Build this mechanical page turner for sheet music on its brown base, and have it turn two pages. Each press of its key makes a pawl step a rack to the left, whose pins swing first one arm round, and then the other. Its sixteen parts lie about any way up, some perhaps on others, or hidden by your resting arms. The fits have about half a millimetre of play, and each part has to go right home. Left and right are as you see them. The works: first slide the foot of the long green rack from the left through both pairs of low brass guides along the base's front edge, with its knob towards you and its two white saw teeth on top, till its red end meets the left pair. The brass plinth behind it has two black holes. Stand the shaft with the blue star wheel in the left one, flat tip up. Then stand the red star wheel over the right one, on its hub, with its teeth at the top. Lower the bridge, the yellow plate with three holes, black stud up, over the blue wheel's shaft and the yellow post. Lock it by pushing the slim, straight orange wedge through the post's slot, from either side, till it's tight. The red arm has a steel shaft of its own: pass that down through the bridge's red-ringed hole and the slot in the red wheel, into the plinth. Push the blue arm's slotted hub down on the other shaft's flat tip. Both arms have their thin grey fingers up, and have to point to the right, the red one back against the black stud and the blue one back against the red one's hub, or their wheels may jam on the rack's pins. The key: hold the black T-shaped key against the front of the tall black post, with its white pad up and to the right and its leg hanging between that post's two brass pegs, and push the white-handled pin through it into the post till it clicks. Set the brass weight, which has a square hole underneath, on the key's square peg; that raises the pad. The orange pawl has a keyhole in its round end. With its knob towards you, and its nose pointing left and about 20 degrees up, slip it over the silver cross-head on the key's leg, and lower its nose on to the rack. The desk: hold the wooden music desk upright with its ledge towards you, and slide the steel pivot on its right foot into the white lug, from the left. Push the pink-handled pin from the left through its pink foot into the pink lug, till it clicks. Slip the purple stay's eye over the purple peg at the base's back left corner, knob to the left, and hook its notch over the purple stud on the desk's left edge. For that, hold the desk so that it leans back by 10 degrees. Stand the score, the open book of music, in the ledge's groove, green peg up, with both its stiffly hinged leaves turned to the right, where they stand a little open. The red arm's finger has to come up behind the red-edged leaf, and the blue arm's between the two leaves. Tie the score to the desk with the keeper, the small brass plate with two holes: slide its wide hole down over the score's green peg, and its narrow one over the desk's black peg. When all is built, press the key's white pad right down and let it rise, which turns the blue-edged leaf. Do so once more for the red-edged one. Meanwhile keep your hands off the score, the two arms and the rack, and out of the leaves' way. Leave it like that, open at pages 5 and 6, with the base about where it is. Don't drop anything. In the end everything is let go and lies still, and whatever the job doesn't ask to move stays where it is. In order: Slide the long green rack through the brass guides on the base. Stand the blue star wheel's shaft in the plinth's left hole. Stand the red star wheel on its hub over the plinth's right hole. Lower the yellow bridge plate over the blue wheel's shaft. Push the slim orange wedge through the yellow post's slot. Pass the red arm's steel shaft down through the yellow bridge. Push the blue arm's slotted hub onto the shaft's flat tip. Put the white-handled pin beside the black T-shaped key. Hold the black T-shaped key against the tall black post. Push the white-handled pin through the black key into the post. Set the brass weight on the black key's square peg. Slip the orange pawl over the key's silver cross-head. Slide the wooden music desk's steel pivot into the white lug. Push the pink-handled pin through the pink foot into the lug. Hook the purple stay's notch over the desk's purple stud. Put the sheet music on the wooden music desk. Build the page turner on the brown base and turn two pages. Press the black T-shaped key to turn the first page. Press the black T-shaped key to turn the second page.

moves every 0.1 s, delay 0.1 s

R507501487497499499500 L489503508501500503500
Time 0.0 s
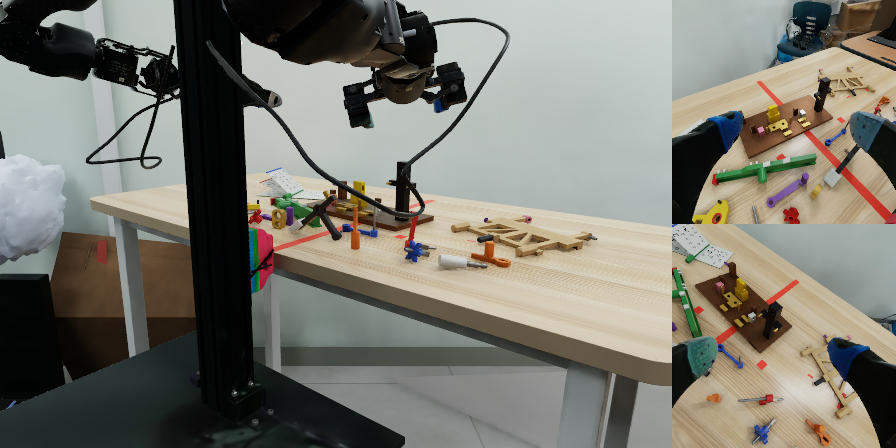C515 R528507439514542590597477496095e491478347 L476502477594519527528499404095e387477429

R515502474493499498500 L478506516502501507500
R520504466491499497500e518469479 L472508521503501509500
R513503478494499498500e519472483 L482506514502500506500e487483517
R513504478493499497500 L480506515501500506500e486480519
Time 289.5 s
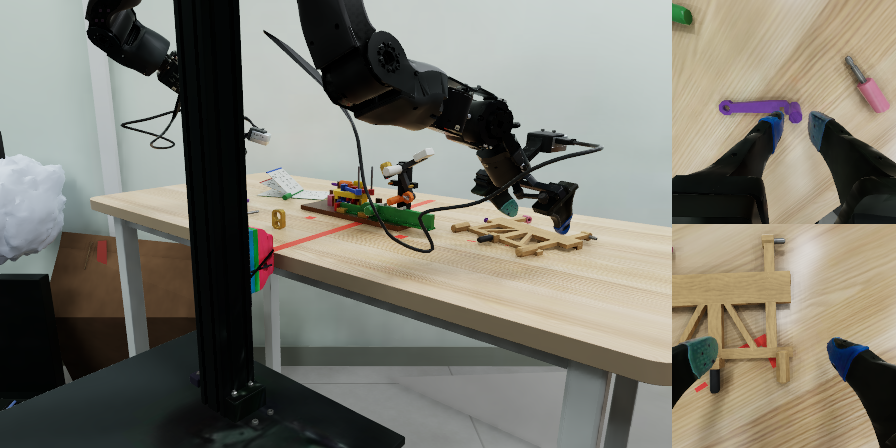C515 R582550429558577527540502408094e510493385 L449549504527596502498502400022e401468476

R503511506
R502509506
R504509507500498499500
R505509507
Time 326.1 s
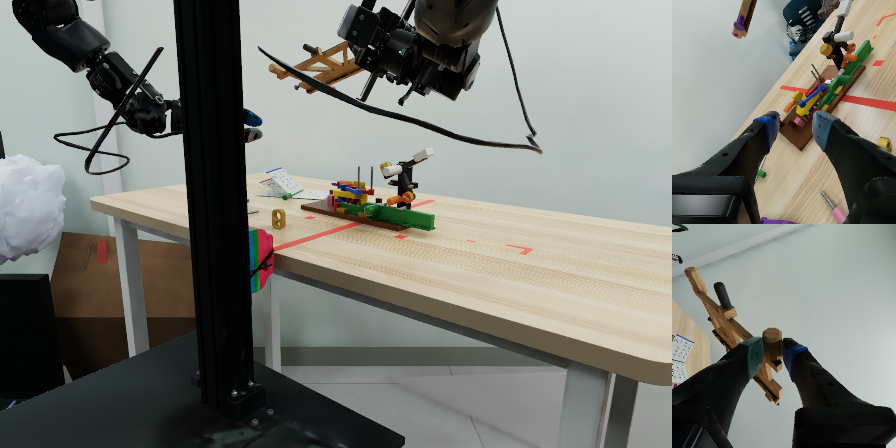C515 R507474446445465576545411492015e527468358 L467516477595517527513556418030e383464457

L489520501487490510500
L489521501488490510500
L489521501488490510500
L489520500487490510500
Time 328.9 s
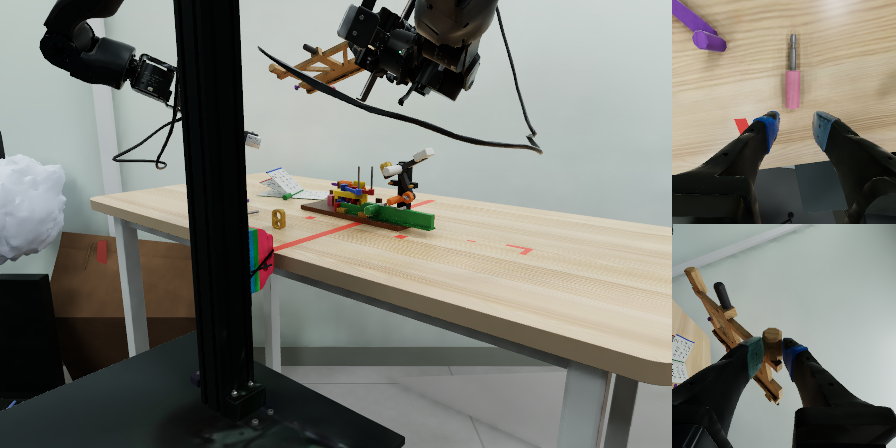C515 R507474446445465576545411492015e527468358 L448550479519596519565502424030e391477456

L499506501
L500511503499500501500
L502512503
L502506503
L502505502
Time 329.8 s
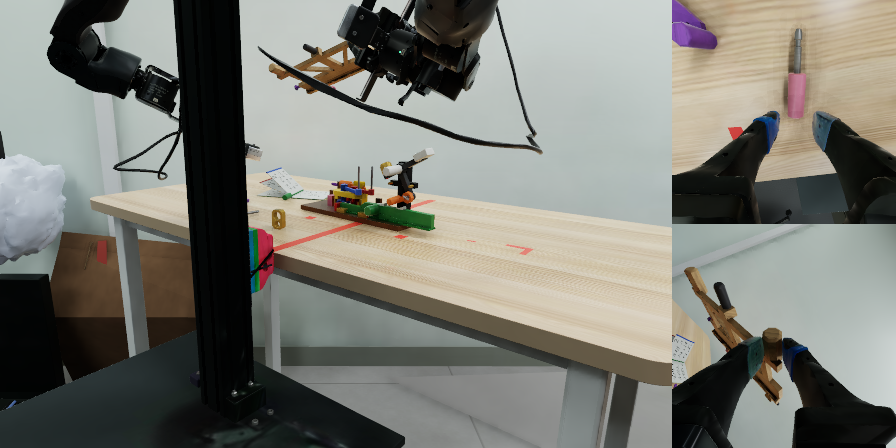C515 R507474446445465576545411492015e527468358 L448556480518597517566501425030e394480455

L502504502
L501501502501500500471
L502500502501500500471
L502500501500500500484
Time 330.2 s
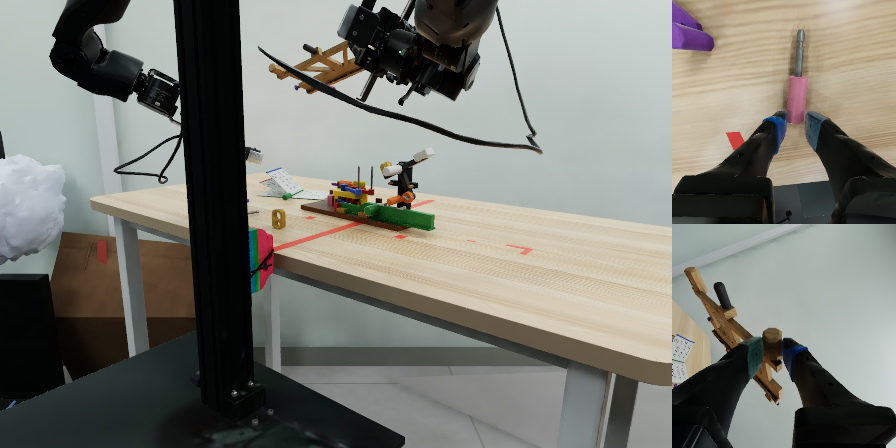C515 R507474446445465576545411492015e527468358 L449558480518597517566501425016e395481455

L501500500500501500487
L501500501500501500487
L500500501500500500487
hold
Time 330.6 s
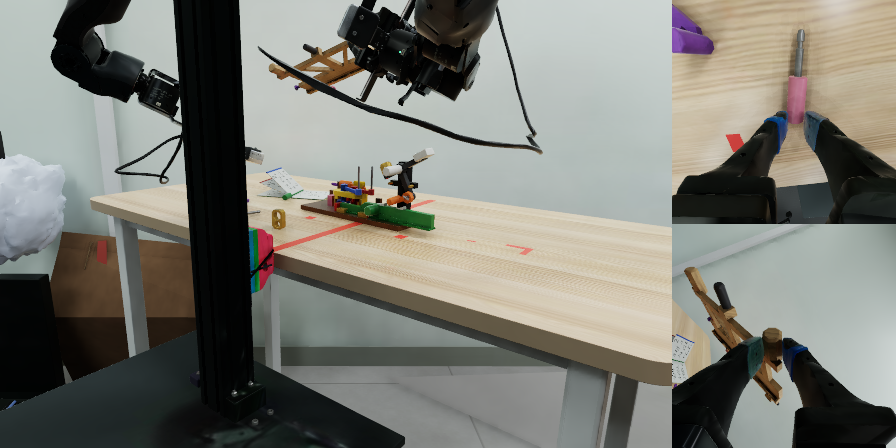C515 R507474446445465576545411492015e527468358 L449558481518597517566501425015e395481455

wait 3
R504495504496501504490 L504496499501507496490
R508490507492503508490 L508492498501515492490
R508486509490504510490 L513490496501517491490
R507485511489505511490 L519489493500517491490
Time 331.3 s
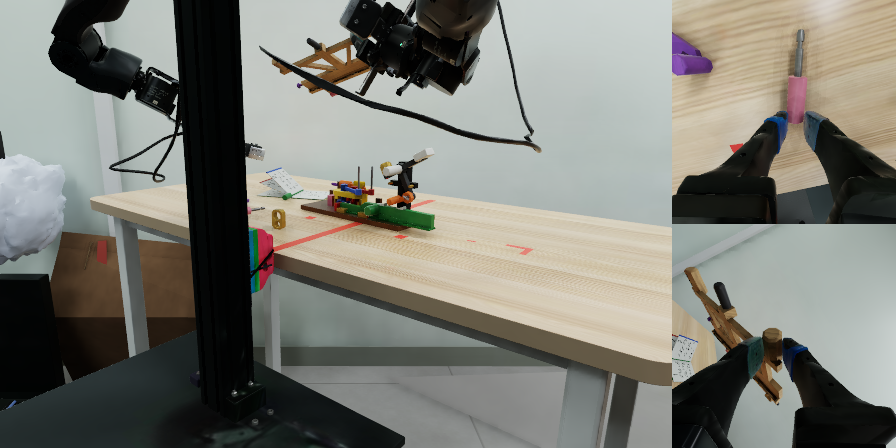C515 R509472448450467580553415498015e528466357 L451556481526595516555499417014e394480457

R507484513488505512490 L525486492501518491490
R507483515488504512490 L529484494502518491490
R507483517488504511490 L534482494502517490490
R507483518489504510490 L535482493501517490490
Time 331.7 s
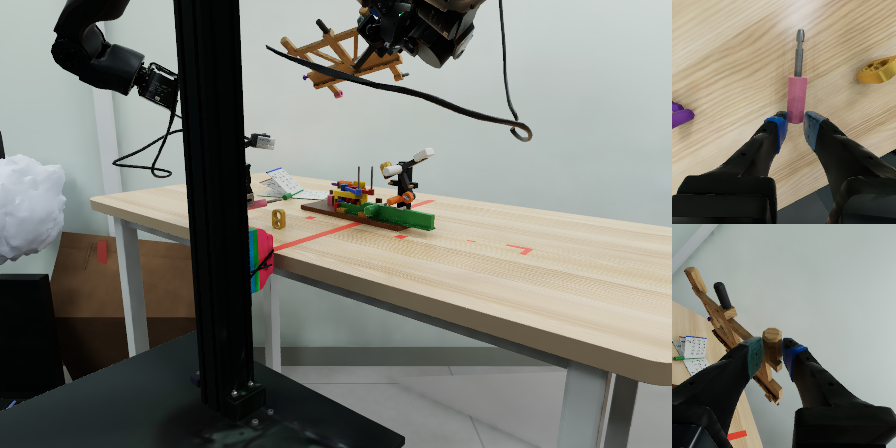C515 R514466455464476590570429509015e529461356 L462551477542591507530493405014e394479459

R504488511494502506490 L524488495501511493490
R504490512495502506490 L525488495501510494490
R508492517491504508490 L530486492500513493490
R506490514494503506490 L527487494500511493490
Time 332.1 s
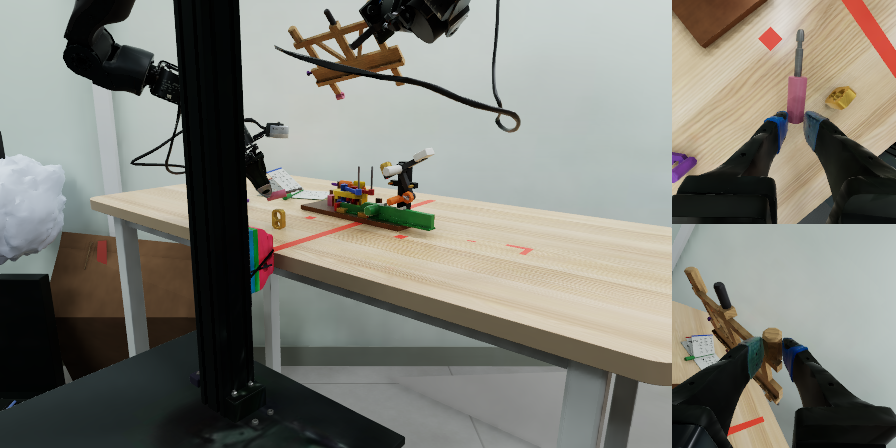C515 R517464461471485595578440514015e531461358 L473545475552586498511491401014e398481462

R505491514495502507490 L525488495501511494490
R507496519492503509490 L529486493501514493490
R506495515494503507490 L525488495501511494490
R507499517493503508490 L525489496501511494490
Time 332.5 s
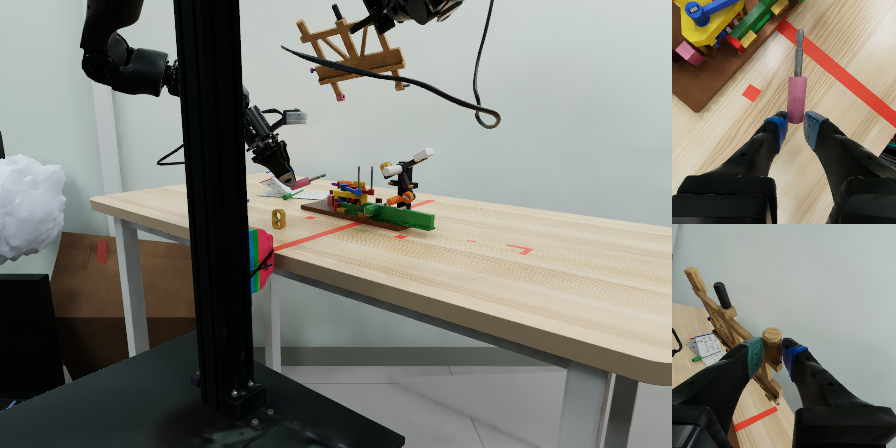C515 R519462467477492597585450516015e532465362 L484540473558581490494492400014e404483464

R509506522490504510490 L529487493501514493490
R506502515495502506490 L522489496501510494490
R506507515494503507490 L516492498501508495490
R509515521490504511490 L516493496501510495490
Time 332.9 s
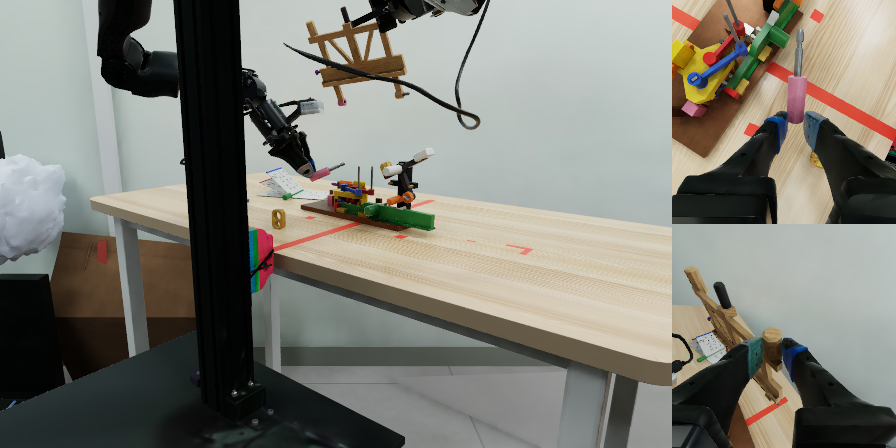C515 R522465473482501598591463517015e532469369 L492536471562577482479494402014e409484466

R509521525488504512490 L514493497500506496490
R511523525488505511490 L506497499
R506514515493503507490e496512517 Le500494508
R506515514494503507490e495512516 Le499492509
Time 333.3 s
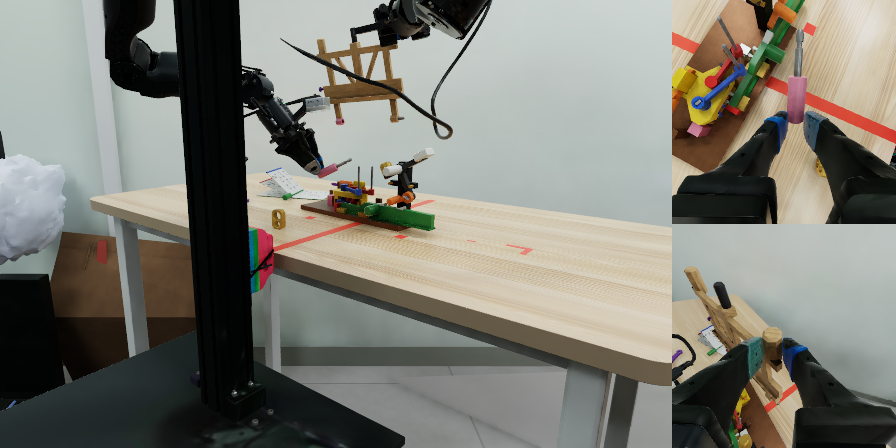C515 R525473481486514598596479517015e532473376 L495535470563574478473495404014e411485468

R508522517492504509490
R507520514493503507490
R505521513492503508490
R506526516490504510490
